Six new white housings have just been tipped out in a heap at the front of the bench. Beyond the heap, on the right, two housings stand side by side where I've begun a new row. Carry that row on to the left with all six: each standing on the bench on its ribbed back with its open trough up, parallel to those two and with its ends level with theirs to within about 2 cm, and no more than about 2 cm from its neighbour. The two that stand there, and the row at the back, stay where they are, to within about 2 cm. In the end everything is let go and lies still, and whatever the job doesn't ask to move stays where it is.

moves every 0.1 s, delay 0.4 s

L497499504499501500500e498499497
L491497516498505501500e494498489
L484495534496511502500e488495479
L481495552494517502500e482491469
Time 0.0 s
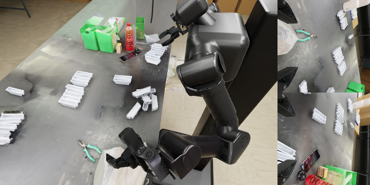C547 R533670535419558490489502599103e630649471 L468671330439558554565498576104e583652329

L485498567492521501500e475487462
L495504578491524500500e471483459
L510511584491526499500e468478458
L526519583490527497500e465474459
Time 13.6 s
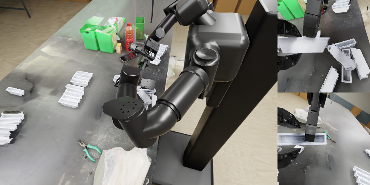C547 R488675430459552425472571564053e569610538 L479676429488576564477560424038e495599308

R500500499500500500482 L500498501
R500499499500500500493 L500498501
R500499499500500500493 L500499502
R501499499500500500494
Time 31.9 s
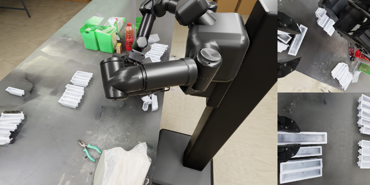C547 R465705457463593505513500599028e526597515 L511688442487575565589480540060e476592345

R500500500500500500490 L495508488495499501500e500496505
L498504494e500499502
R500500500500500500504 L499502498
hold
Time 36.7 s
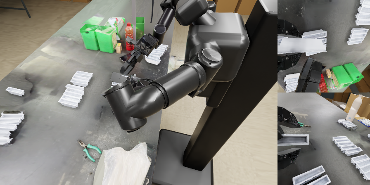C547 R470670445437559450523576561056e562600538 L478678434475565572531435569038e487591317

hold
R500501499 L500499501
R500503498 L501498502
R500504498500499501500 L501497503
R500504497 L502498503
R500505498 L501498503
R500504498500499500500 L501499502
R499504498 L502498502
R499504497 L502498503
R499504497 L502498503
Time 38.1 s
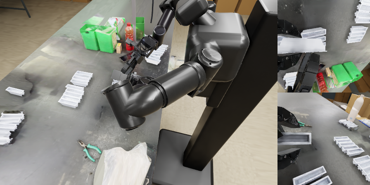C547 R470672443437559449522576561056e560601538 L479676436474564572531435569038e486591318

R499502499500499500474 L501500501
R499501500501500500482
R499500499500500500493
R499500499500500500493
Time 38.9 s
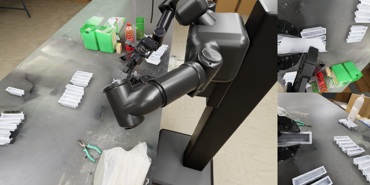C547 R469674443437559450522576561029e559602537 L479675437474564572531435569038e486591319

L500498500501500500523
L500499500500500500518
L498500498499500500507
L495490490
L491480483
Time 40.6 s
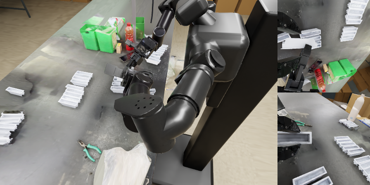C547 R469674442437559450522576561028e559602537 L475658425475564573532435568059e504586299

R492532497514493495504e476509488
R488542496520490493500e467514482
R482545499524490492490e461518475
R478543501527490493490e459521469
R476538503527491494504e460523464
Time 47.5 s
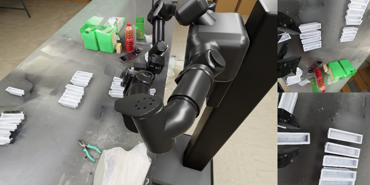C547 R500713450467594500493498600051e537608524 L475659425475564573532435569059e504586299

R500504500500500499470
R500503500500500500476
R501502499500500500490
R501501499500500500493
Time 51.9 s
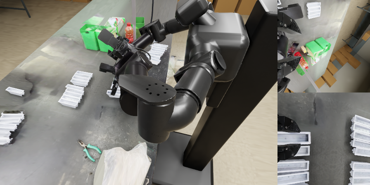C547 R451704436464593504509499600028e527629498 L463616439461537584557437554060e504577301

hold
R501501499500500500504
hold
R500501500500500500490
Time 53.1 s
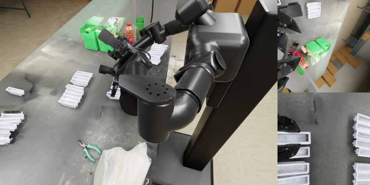C547 R451708436466594504511500599028e527631496 L463616439461537584557437554060e504577301

R501511500
R501508500500500500504
R500507500
R501506499500500500514e497497499
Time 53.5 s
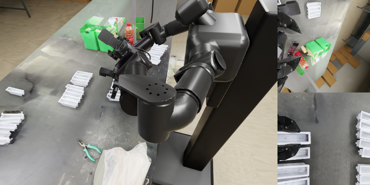C547 R451713436466594503511500599028e527632495 L463616439461537584557437554060e504577301

R501503500e497496500
hold
R498499501500500500495
R499487500500500500492
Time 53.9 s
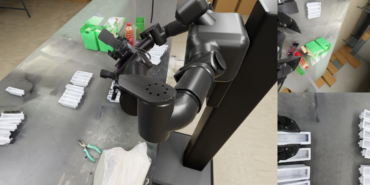C547 R451717436466594503511500599029e528633494 L463616439461537584557437554060e504577301

R499475500500500500493
R495465511500500500507
R493462523500500500509
R490461532500500501522
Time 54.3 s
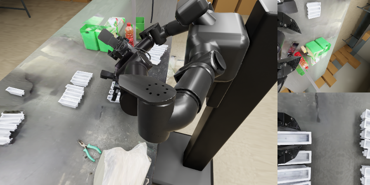C547 R451717436466594504511500599037e527632495 L463616439461537584557437554060e504577301

R490462533500500501518
R490463534501500501512
R489463534501500501505
R490464534
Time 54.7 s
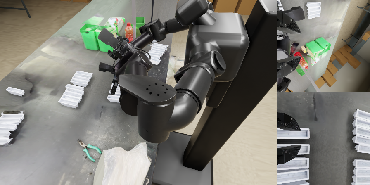C547 R451705441467594503511500599041e527627500 L463616439461537584557437554060e504577301

R490464536
R493478522e502481514
R495490509e500489506
hold
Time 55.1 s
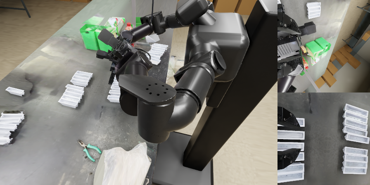C547 R448691454467594503510500599056e528619508 L463616439461537584557437554060e504577301

hold
hold
L504508502498503500500e498499502
L515528509491509503500e489495511
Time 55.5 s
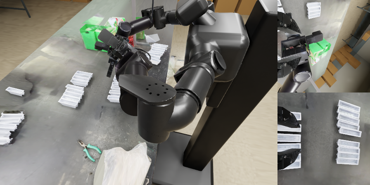C547 R446684461466594504511500599056e528614513 L463616439461537584557437554060e504577301

L530557514482518506500e477490523
L547586514474527507500e466489537
L558606506468533508500e459493550
L565617494466538509500e456501560
L565616482467541510500e458511567
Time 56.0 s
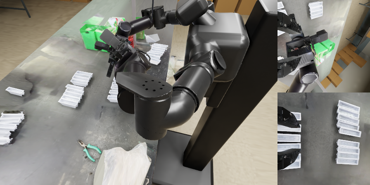C547 R445684461466594504511500599056e528614513 L467623441467543584564444553060e500576304

L560609472469541510500e464519570
L550593469473538509500e472525567
L538574472479533508500e481527559
L527553481486525507500e489524546
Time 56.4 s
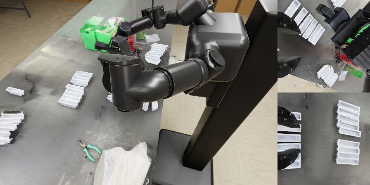C547 R445684461466594504511500599056e528614513 L490664441496574567592476532060e486574323

L517531489492515504500e495516529
L508513496496506502500e498507513
L501503500
hold
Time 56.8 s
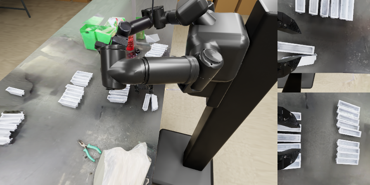C547 R445684461466594504511500599056e528614513 L506699429509593535599495488060e476582347

hold
hold
hold
hold
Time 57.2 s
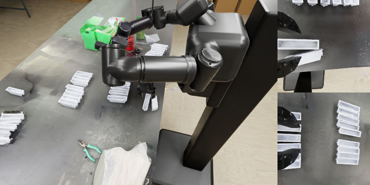C547 R445684461466594504511500599056e528614513 L510704427509595529598497479060e475586354

hold
L499506500501500500493
L498512500502500500493
L499516499501500500494
L500517498
L501511499
L501511498
L500513499
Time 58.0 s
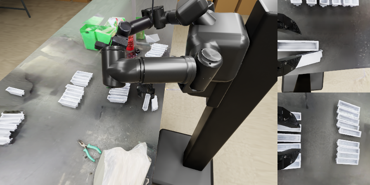C547 R445684461466594504511500599056e528614513 L509707428509595531598498479055e475588353

L501516498
L502512498
L502509498
L501508499
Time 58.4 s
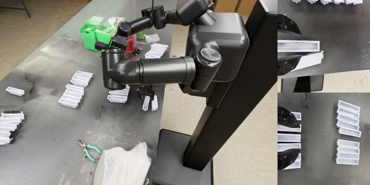C547 R445684461466594504511500599056e528614513 L508711428509595531598498479053e475591354

L501506499500500500468
L501504498500500500468
L500502499500500500475
L500502499500500500491
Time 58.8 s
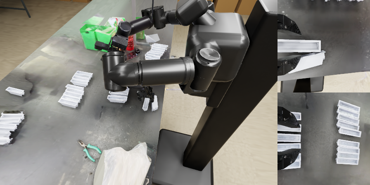C547 R445684461466594504511500599056e528614513 L509716428509595531598498479053e475594355

L499501499500500500494
L499501498500500500494
L499485498500500500494
L499468498500500500504
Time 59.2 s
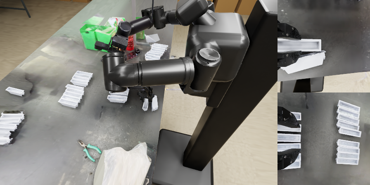C547 R445684461466594504511500599056e528614513 L509717428509595531598498479028e475595355

L498457502
L496456504
L496473503
L496489503
L499498500
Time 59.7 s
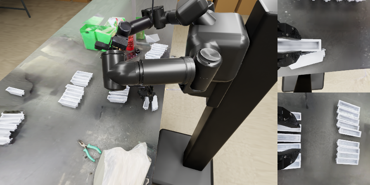C547 R445684461466594504511500599056e528614513 L510709426510595530598497479028e475590353

hold
hold
hold
hold
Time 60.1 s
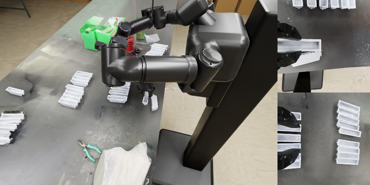C547 R445684461466594504511500599056e528614513 L509701427509595531598498479028e475584351

L495496507503494500500e500502494
L480487521509478498500e502508480
L457478529513461496500e505514465
L434475520513450496500e509517457
L429480503510452497500e511516459
L449490491505467498500e509512471
L478498493501486499500e504506488
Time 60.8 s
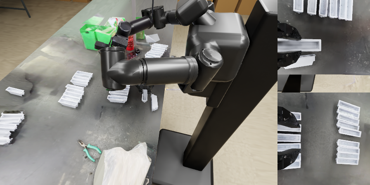C547 R445684461466594504511500599056e528614513 L506698431505593537600498492028e476584348

L496500499500497499500
hold
hold
hold
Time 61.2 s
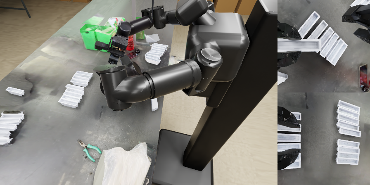C547 R445684461466594504511500599056e528614513 L481690435482587546585491551028e479590333

L495502502500496500500e499503502
L484504505500487499500e498507507
L471509505500477498500e496512513
L462517500498468497500e495517518
L460525490495463496500e495521521
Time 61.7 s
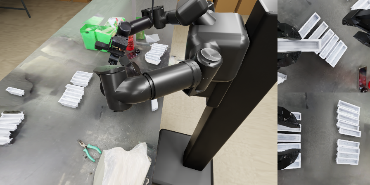C547 R445684461466594504511500599056e528614513 L480690435481587546584490553028e479590333

L467529480492462495500e496523522
L478530472490464494500e497522521
L490526473491471494500e499519517
L498518482494482496500e500513511
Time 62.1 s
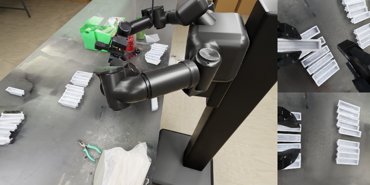C547 R445684461466594504511500599056e528614513 L466694435468589534558490581028e478595338

L501508494497493498500e500506505
L501502500
hold
hold
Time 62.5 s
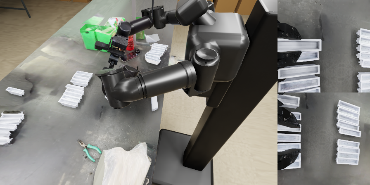C547 R445684461466594504511500599056e528614513 L457704424465593506514499599028e477602345

hold
R500501500e501501501
R498503501501499502500e502500502
R495505503502497505500e503499504
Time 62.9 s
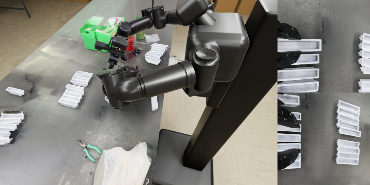C547 R445684461466594504511500599056e528614513 L457705424466594504511500599028e477603346

R494508504503496507500e504498506
R493509504504494508500e504496506
R493510503504492509500e504496507
R493510503505490510500e505495508
R495511501505487510500e506494509
R498512496505484510500e507494510
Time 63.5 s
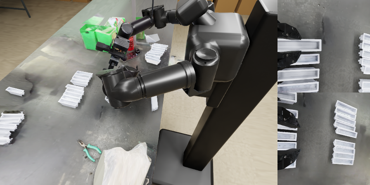C547 R443685462460592505507498600056e529613514 L457705424466594503511500599028e477604346

R502512493504482511500e508494511
R509513488503479510500e510493512
R517515485503477508500e510493512
R525516480503475506500e510493511
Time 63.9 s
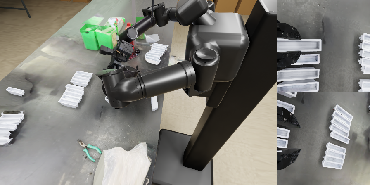C547 R440690463445584503490491599056e532611518 L457705424466594503511500599028e477604346

R535517476502472504500e511493512
R544517473501471503500e512493512
R554518474501471501500e513493512
R563519473500471499500e513494511
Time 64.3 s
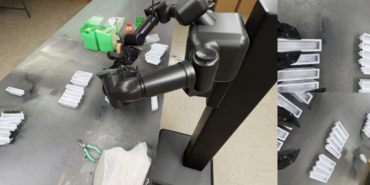C547 R443695457435575487462483591056e536608522 L457705424466594503511500599028e477604346

R569517475500471497500e513494511
R574516478500472496500e513494510
R575512482499473496500e513494509
R576510486499475495500e512494509
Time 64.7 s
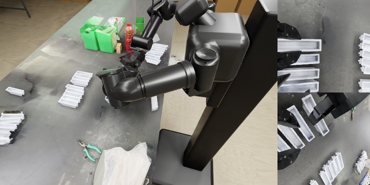C547 R458701447441573465432480571056e540606526 L457705424466594503511500599028e477604346

R571508490500477495500e511495507
R565505492500480495500e510496506
R557503495499483495500e509497505
R547501497499486496500e507497504
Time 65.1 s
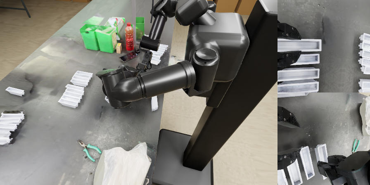C547 R491707436467575443407484533056e546604531 L457705424466594503511500599028e477604346

R534500499500490497500e505498503
R520499499500494498500e503499502
R507499499e502500501
R502499499
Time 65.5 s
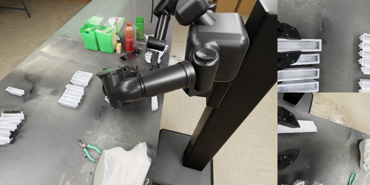C547 R516709434489576436401491506056e550602533 L457705424466594503511500599028e477604346

hold
R501500498
R501500499
hold
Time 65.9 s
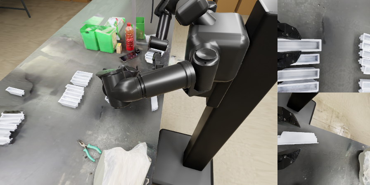C547 R523709434495577436400493499056e551602534 L457705424466594503511500599028e477604346

R501506499499500500506 L499506500
R501512499500500500506 L498512501
R500516499500500499505 L498515501500501500500
R500512499 L499513500
R499513500 L499513499
R499514499 L500514500
